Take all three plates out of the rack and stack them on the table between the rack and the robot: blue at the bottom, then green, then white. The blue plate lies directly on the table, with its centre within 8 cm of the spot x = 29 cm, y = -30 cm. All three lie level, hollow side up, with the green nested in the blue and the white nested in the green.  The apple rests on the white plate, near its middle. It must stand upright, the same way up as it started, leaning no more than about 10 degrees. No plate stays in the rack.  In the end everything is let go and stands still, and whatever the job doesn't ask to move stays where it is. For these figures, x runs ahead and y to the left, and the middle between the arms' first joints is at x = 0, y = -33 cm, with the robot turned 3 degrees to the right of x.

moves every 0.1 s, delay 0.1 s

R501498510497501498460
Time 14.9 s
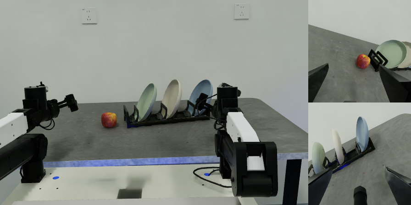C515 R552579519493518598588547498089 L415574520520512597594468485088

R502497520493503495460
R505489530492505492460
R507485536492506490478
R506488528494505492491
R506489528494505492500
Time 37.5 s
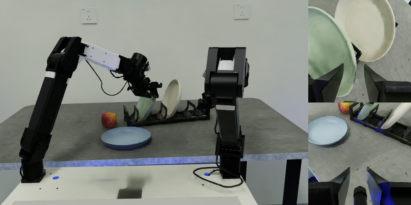C515 R540577512442562553568500573026 L498581571548566558584485447035

hold
hold
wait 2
L500500500501500499465
L500500500501500499465
L500500500500500500480
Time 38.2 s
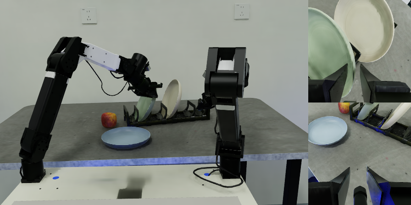C515 R540577512442562553568500573026 L499581571548565558584485447021

L499498501
L499498501
hold
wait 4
L498487500502499493496
L498475500504499486496
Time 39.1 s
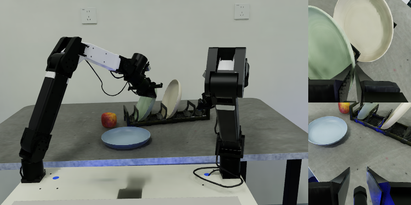C515 R540577512442562553568500573026 L499581570549565558583485447005

L497461500505500482496
L497452500506501480496
L507447491503502488496
L517444483501502497496
L514462470501506508496
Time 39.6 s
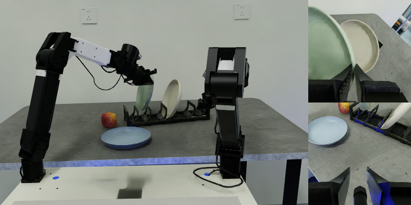C515 R540577512442562553568500573026 L498563570559551563580472447005

L504483463502509514496
L492508464502510518496
L488517466504511518496
L487519468505512517496
L488518469506513517496
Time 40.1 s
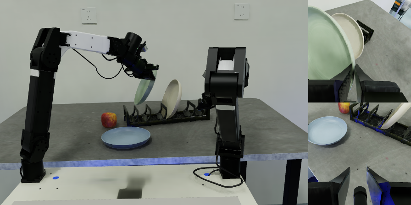C515 R540577512442562553568500573026 L498560555555562556576491436005

L488516469506513517496
L487516469506513516496
L486517470506513516496
L486517472506513516496
L486517473506513517496
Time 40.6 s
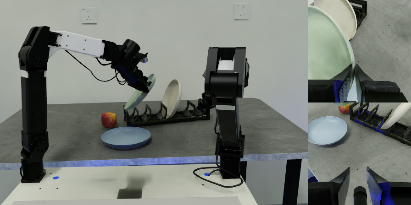C515 R540577512442562553568500573026 L491569540547572551561515422005

L485517473505513517496
L483517474505513516496
L483517475505512516496
L483517477506512516496
L482517477505512516496
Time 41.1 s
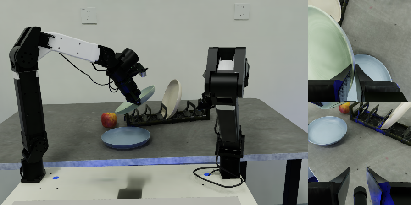C515 R540577512442562553568500573026 L483577528536580549538535415005

L481516479505512516496
L481516479505513516496
L480517480505513517496
L480517481505512517496
L479517482505512516496
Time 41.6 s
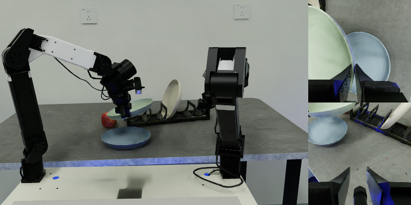C515 R540577512442562553568500573026 L474586519523584549509548413005

L481516483505511515496
L487511488503508510496
L492511492502505506496
L494512495502503504496
L496512495501503503496
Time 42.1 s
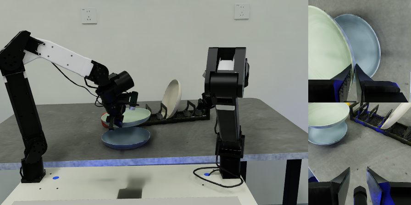C515 R540577512442562553568500573026 L467593513513585551488553416005

L498509496501503502496
L498508496501502502496
L498507497
L498507497501502502496
L499507497
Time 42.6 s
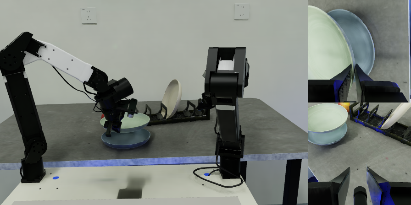C515 R540577512442562553568500573026 L466597511511585552483553417005

L499508497500502502496
L499505498
L500502498
hold
hold
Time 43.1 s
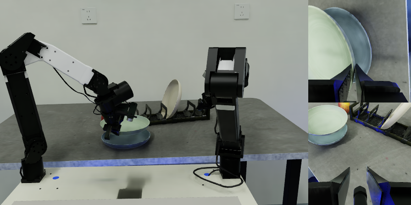C515 R540577512442562553568500573026 L465600510510585552480553418005

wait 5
L501505498
L501509498499500499496
L501510498
L501510498
L501509498498500498496
L502508498
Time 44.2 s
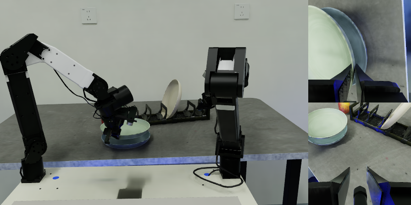C515 R540577512442562553568500573026 L465603510510585552480553417005

L502508498
L501507498
L501505498
L501502499
hold
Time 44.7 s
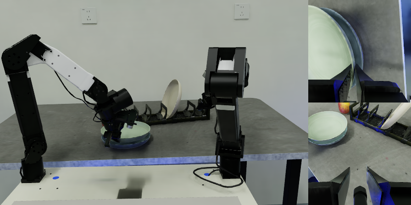C515 R540577512442562553568500573026 L466606509512585551481553417005

hold
hold
hold
hold
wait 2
L500499500499500500530
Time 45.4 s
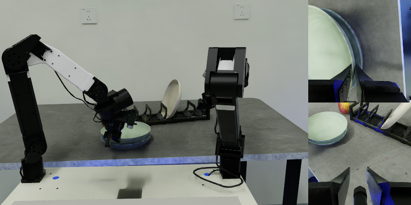C515 R540577512442562553568500573026 L466606509512585551481552417005

L500497500500500500530
L499494496500500500521
L497491493500500500505
L495476486
L494462481
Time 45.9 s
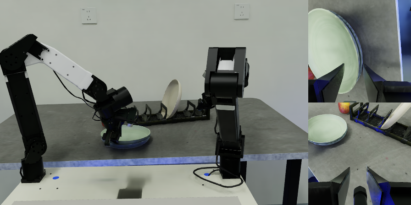C515 R540577512442562553568500573026 L466603507513585551481552417033

L500470493498497498500
L504487507497494495500
L513494518495491491500
L522491524495490487500
L518492516496493489500
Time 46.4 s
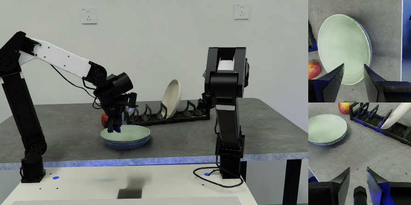C515 R540577512442562553568500573026 L469592510516585550494551414033

L517493516496494489500
L520492520495492487500
L517493516497494490500
L518492516496493489500
L521491521495491487500
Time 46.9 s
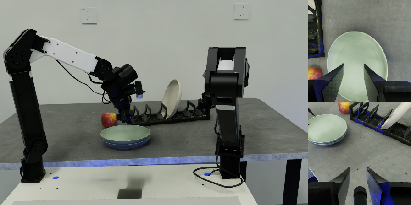C515 R540577512442562553568500573026 L477588519525584548513547412033

L516493516497493490500
L517493516497493490500
L521492521495492487500
L517493517496494489500
L518493517496493489500
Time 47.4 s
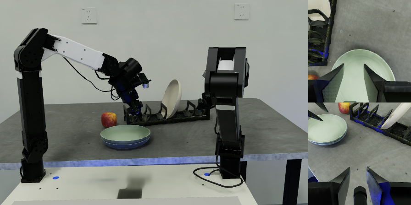C515 R540577512442562553568500573026 L485585529534581548533538414033

L522491521495491487500
L516493517497493490500
L516493517497493489500
L521491521495492487500
L517493517496493490500
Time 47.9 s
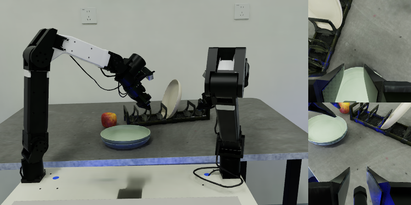C515 R540577512442562553568500573026 L493581538541577549549526417033

L517493517496493489500
L521492522496491487500
L516494517497493490500
L517493517497493490500
L521491522496492487500
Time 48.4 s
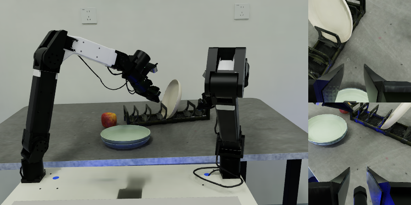C515 R540577512442562553568500573026 L501578547548571551563513424033

L516494518496493490500
L516494518496493490500
L521492522495491487500
L515496517496493490500
L515496518497493490500
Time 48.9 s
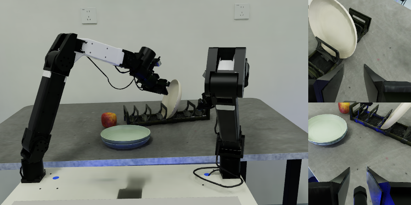C515 R540577512442562553568500573026 L509574557553565555574496433033

L518494520497493489500
L517495519497493490500
L514499515497495493500
L513502514498496495500
L511505512498497497500
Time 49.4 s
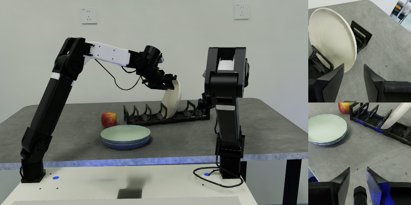C515 R540577512442562553568500573026 L516571565557558558579482441033

L508505510498498498500
L506505508498498498500
L505505507
L505506506499499499500
L505506506499499499500
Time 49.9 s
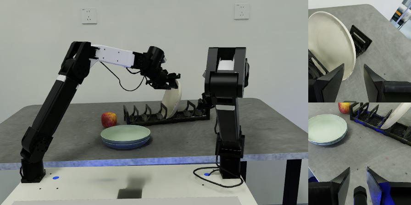C515 R540577512442562553568500573026 L520572569557557559580477444033

L506505506499499499500
L504504505
L502505503
L501505501
L500506500
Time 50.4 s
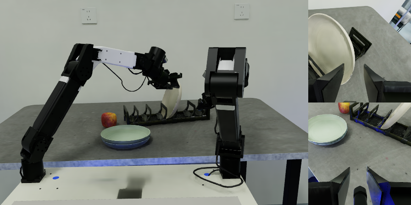C515 R540577512442562553568500573026 L522572571558556560580476445033

L500506500
L500505500
L500504500
L500502500
hold
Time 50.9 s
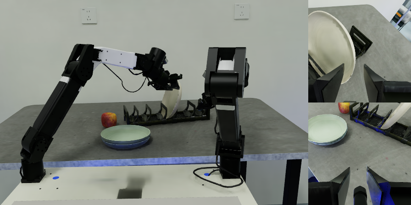C515 R540577512442562553568500573026 L522573571557557559580476446033

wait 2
L505505505
L509509509
L509511509
L507509508500500499500
L506505506
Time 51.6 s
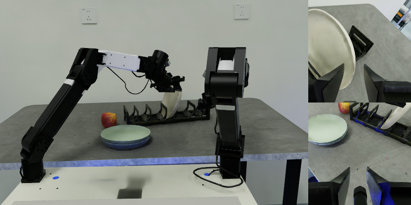C515 R540577512442562553568500573026 L524576574557557559580476446033

L505503506
L505502505
L505503505
L505504505
L504505503
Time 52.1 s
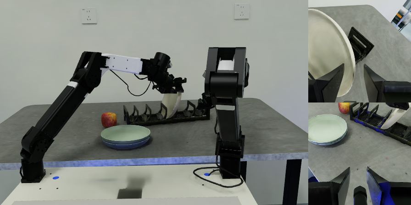C515 R540577512442562553568500573026 L527578577558555560580475445033

L502503501
hold
hold
hold
hold
L500501500500500500467
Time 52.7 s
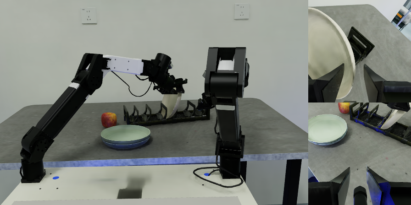C515 R540577512442562553568500573026 L527579578558556560580475445033

L500501500500501500467
L500500500500500500480
hold
hold
hold
